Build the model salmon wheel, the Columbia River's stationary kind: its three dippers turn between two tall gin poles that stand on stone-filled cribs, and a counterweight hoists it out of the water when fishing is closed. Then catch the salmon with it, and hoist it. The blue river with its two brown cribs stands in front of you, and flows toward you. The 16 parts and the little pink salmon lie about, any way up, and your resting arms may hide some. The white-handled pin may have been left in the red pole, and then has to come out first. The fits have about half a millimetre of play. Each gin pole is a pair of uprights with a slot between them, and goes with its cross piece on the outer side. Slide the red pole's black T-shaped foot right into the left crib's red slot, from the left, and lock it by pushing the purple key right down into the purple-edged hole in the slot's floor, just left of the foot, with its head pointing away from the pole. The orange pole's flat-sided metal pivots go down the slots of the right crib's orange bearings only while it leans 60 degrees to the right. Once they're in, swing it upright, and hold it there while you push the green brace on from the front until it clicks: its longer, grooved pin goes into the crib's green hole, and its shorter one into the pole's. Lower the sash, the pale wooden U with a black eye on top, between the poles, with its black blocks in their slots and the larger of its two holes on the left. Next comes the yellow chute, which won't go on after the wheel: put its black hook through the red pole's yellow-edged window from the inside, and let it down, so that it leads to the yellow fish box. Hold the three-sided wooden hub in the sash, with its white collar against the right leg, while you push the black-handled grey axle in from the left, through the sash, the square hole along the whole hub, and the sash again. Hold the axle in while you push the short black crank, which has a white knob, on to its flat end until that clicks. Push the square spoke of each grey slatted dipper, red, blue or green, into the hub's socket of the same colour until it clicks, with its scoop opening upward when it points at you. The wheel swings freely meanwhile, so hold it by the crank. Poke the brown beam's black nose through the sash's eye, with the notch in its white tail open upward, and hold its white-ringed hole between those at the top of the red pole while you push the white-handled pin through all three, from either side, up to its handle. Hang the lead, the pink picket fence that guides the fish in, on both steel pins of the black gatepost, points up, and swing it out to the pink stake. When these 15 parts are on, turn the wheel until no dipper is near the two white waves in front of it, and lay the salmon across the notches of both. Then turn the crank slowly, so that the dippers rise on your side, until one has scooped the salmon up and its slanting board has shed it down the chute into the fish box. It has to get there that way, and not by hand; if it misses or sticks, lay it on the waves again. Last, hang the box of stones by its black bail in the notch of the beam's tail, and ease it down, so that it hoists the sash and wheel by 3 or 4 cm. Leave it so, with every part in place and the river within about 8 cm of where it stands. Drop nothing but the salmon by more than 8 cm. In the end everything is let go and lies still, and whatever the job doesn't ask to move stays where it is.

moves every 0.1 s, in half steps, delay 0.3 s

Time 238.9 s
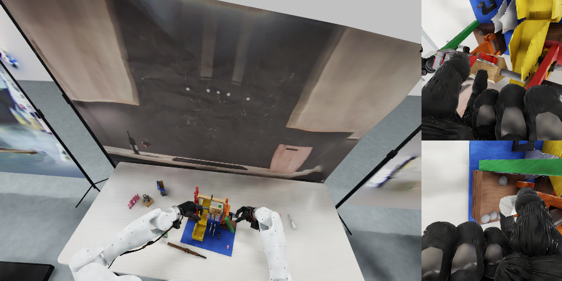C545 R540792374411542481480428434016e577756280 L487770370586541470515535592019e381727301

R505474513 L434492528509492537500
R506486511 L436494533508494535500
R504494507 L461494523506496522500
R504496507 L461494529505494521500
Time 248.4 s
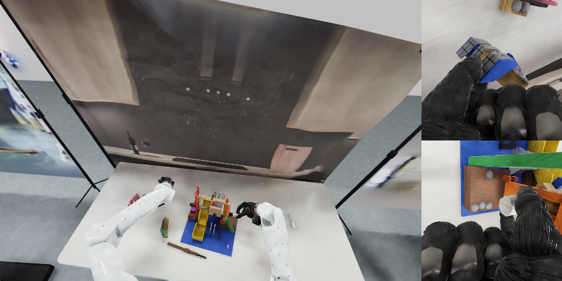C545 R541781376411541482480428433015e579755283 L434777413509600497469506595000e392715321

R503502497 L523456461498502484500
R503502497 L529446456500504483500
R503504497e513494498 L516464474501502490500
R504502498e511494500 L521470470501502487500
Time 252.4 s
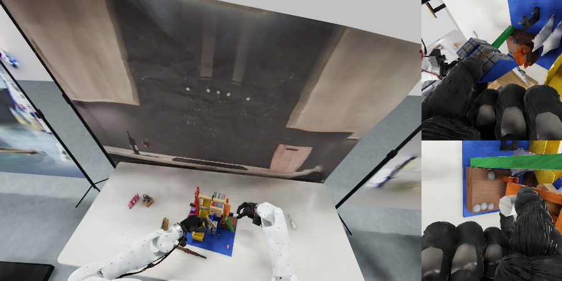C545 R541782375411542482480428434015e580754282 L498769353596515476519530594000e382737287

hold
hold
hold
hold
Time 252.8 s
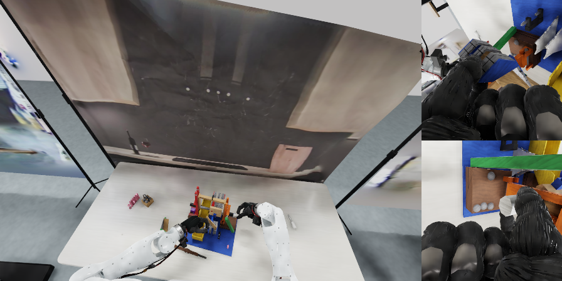C545 R541782375411542482480428434015e580754282 L499770352596513476520530593000e383739287

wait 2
L502484510487504502500
L503468520472508503500
L505454535470508502500
L505452538470508502500
L502470527484506502500
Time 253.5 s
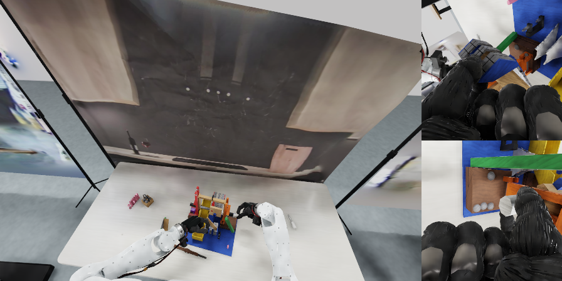C545 R541782375411542482480428434015e580754282 L500769352595511472522538590000e383738289

L500484517
hold
hold
hold
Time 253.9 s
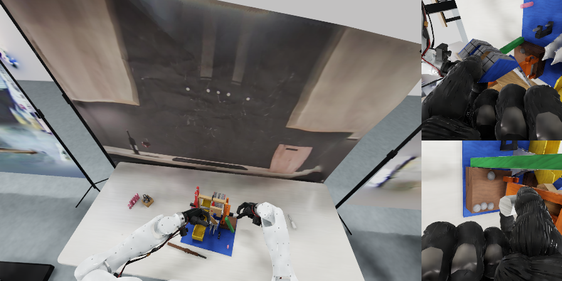C545 R541782375411542482480428434015e580754282 L500762358594507467525552581000e385737295

R497502497
R497504494
R498504496
hold
L500502506497500500500
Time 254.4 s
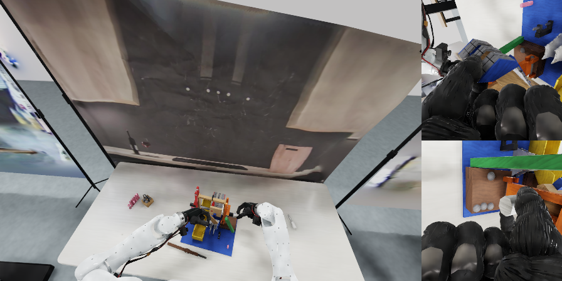C545 R541782375411542482480428434015e580754282 L500762358594507466525552582000e386737296

L500504511
L500502511
L502504510
L503506511
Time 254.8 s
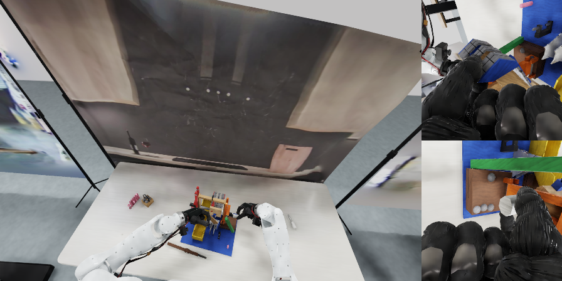C545 R541782375411542482480428434015e580754282 L500763359594507466525553581000e386737296

L502506510
L502504510
L502506513
L502506510
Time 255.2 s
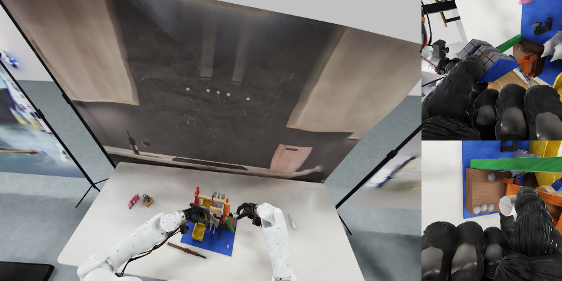C545 R541782375411542482480428434015e580754282 L501763360594507466525553581000e387738297

L502506510
L502506513
L502506510
L502506510
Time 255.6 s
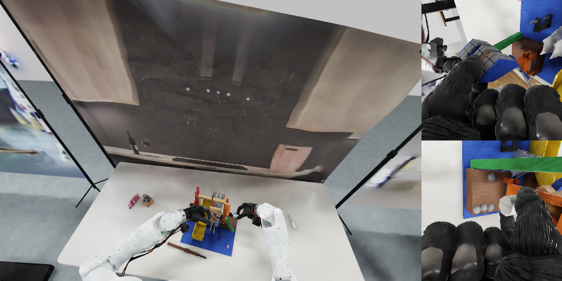C545 R541782375411542482480428434015e580754282 L501764362594507466525553581000e388739298

L503506511
L502504510
L502506510
L502506513
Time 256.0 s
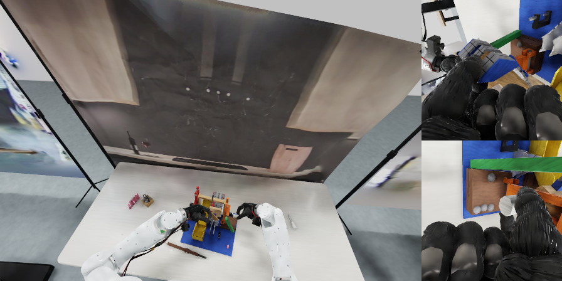C545 R541782375411542482480428434015e580754282 L502766364594507466525553581000e389739299

L503504511
L503504511
L503506511
L502506510
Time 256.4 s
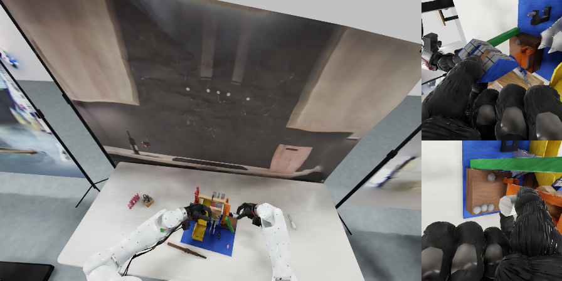C545 R541782375411542482480428434015e580754282 L502767366594507466525553581000e391740300

L502506510
L502506513
L502504510
L500502506
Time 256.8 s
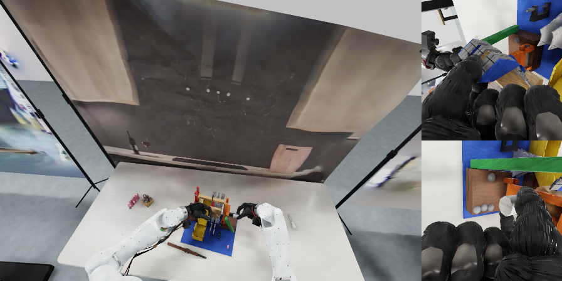C545 R541782375411542482480428434015e580754282 L503768368594507466525553581000e392740301

L499504504
L499504504
L500500500
hold
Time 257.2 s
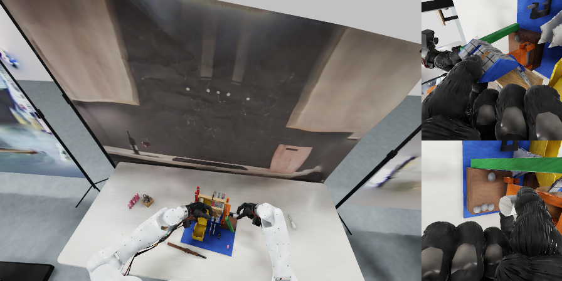C545 R541782375411542482480428433015e580754282 L503768369594507466526553581000e393740302

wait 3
L499500501500500500522
L499500501500500500522
L500500500500500500515
hold
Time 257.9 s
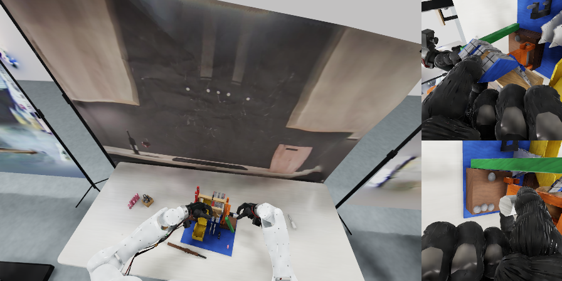C545 R541782375411542482480428434015e580754282 L503768369594507466526553581003e393740302

hold
hold
hold
L479492508
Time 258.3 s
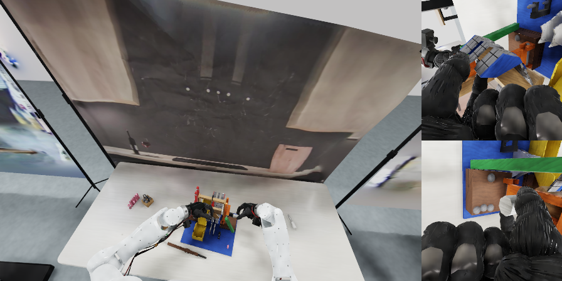C545 R541782375411541481480428434015e580754282 L503768369594507466525553581019e393740302

L458484515
L451470517504502507500
L456462511507502513500
L458478501513504521500
L453504494519506529500
R504498510 L453522488518508534500
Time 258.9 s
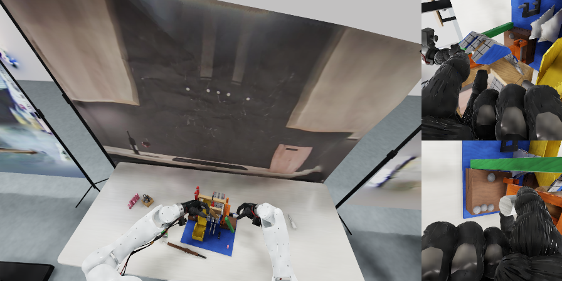C545 R541782375411542482480428434015e580754282 L496765371593510465525553581019e389737302

R506494520 L456526485516508532500
R508494527 L457526487516508532500
R508498527 L456526485516508532500
R508504527 L457526487518508534500
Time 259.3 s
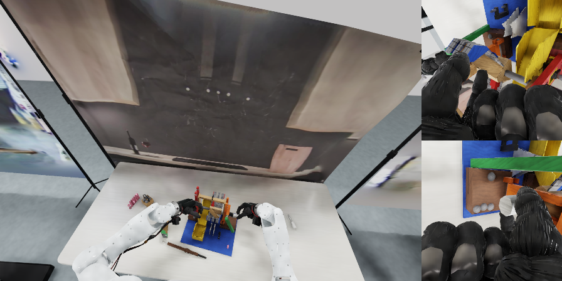C545 R541782376411542481480428434015e580754283 L487766370587533464518547586019e383730301

R506508525 L456528485518508534500
R506514522 L457526484516508532500
R505516518 L456526485516506532500
R503518517 L457526487516506532500
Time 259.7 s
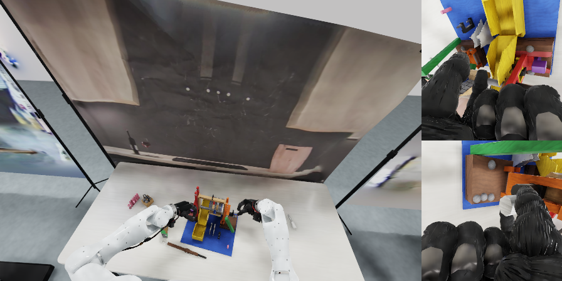C545 R543782381411542482480428433015e579752287 L478772368575557466512539591019e379725300

R502520513 L457528484516508532500
R500512508 L457528484516508532500
R499502504 L457530484516508532500
R500496503 L457530484515508531500
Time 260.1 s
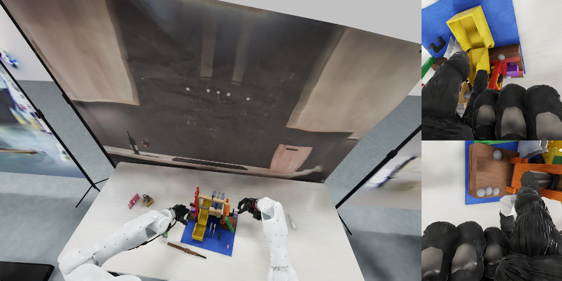C545 R544785384411542482480428434015e578752290 L469778366557577472507530595019e377721298

L457530484513506532500
L457528484515506534500
L459528483516508532500
L459530483515508531500e497506489
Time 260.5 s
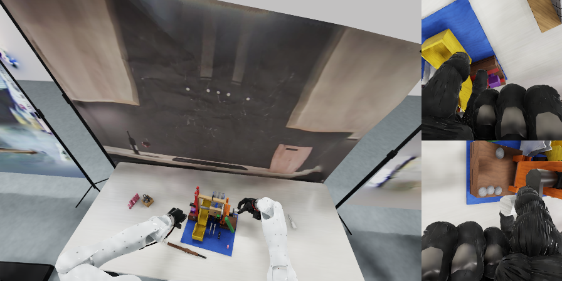C545 R544787385411542482480428434015e578752291 L459784364536591480507519598019e375719297

L457532481513506532500e500510489
L477524484507504518500
L483522483505504515500
L476518491509504520500
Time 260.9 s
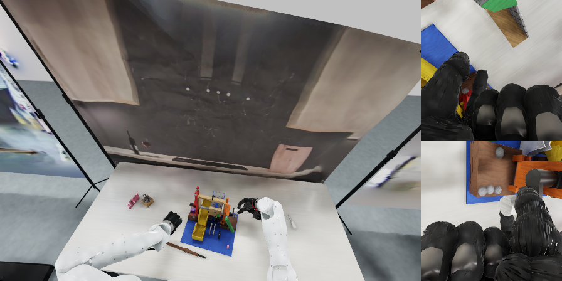C545 R544787385411542482480428434015e578752291 L451788362515598490508509599019e374719296

L476522485507504518500
L488516489504502510500
L490514490503502508500
L487510493503502511500
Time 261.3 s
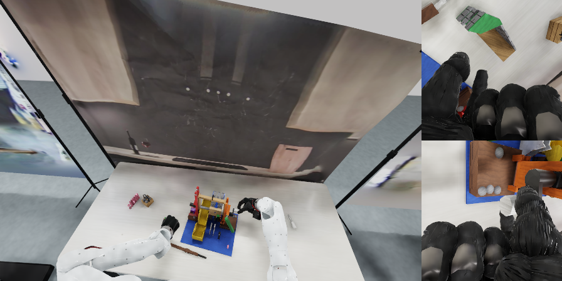C545 R544786385411542482480428434015e578752291 L444793360498600498510502599019e374720295

L486514492503502511500
L489512495503502508500
L487512493503502508500
L487512493503502508500
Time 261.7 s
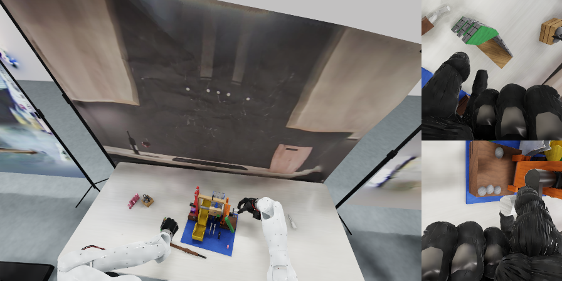C545 R544786385411542482480428434015e578752291 L442795359490600502512499599019e374721295

L489512492503500508500
L493508496
L498506496
hold
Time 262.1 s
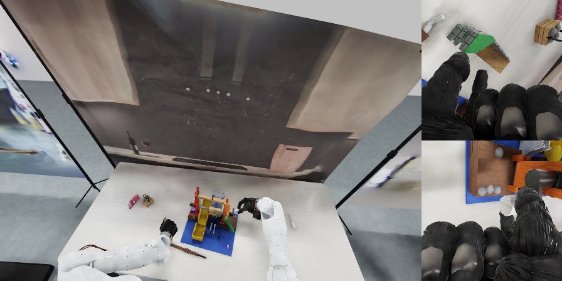C545 R544786385411542482480428434015e578752291 L440796359484599506513497599019e375721294

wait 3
L497518500497500500496
L494532500
L493534499
L496528499
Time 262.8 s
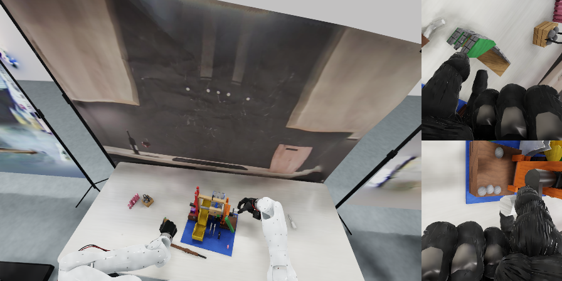C545 R544786385411542482480428434015e578752291 L439798358483598506513497599019e375722294

L497522500
L499520499
L499518499
L499512499
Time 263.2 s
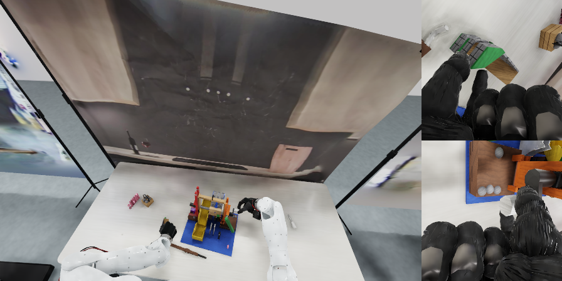C545 R544786385411542482480428434015e578752291 L438803358483598505513497599019e376723294

L499512501
L499514501
L499514499
L499508499
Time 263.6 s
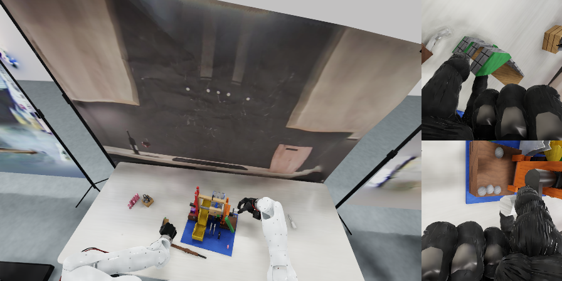C545 R544786385411542482480428434015e578752291 L437806358483598505513497599019e376725294

hold
hold
hold
L501500499500500500483
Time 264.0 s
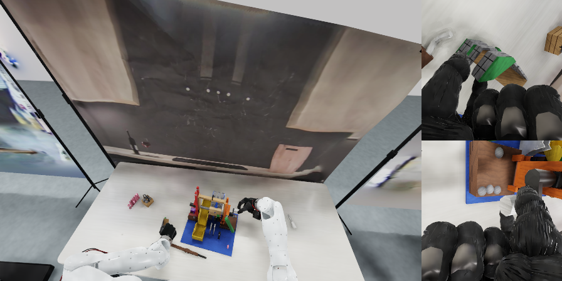C545 R544786385411542482480428434015e578752291 L437808358483598505513498599019e377725294

L501500499500500500483
hold
hold
hold
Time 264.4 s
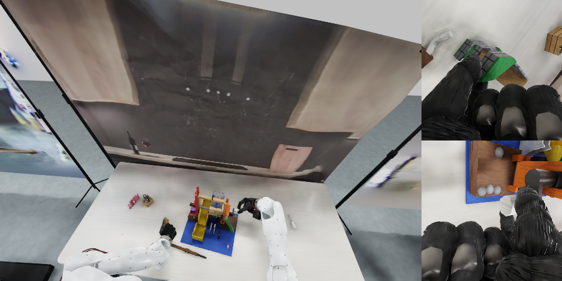C545 R544786385411542482480428434015e578752291 L437808358483598505513498599001e377725294

L501492501
L501484501
L500466503
L499452504
L500442506
L502440504
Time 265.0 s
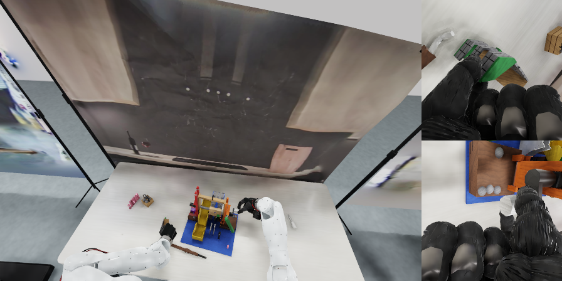C545 R544786385411542482480428434015e578752291 L437807358483598504513498599000e376724294

L500460506
L500482506
L499496501
hold
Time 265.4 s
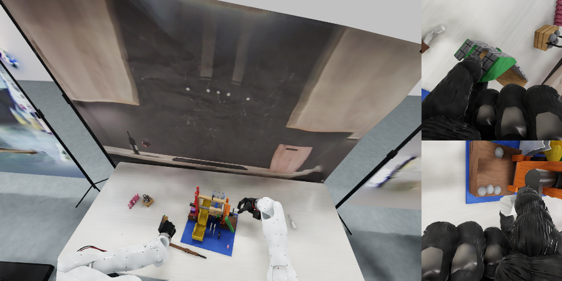C545 R544786385411542482480428434015e578752291 L437797358483598504513498599000e374720293

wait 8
L500460500494498486500
L501420499488496472500
L499392510492496468500
L500394508492496468500
L502408507492494468500
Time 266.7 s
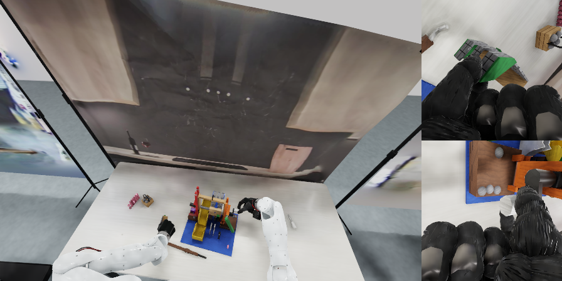C545 R544786385411542482480428434015e578752291 L438792357490599499512502599000e372716291

L506418508492494468500
L511440505491494469500
L516454507491494469500
L523476502489494468500
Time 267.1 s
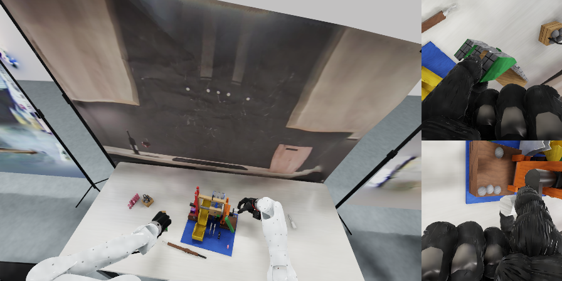C545 R544786385411542482480428434015e578752291 L439774356515598490510508599000e366704283

L524488504489494468500
L531498502487494468500
L535502501485494469500
L545504499487494468500
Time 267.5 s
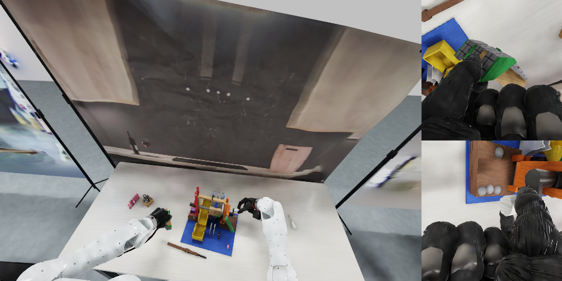C545 R544786385411542482480428434015e578752291 L444766356538591483509514599000e365699280

L552504497487496468500
L559506496487496468500
L562508496487494468500
L569508494485494466500
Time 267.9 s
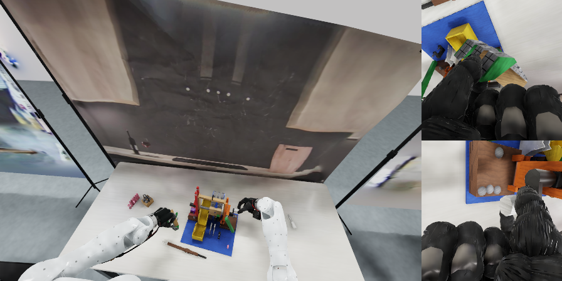C545 R544786385411542482480428434015e578752291 L453765356559577477510522597000e365701281

L572508494485496469500
L548508493491498480500
L548506493491498480500e513540512
L561506494490496476500e519552515
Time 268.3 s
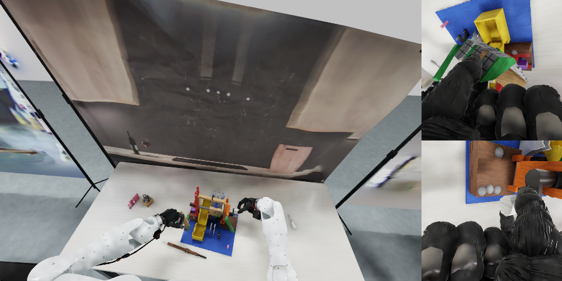C545 R544786385411542482480428434015e578752291 L466765356576559473512528595000e367706285

L558506494490498479500
L558508494490498479500
L562504499491496478500
L562504493490496479500
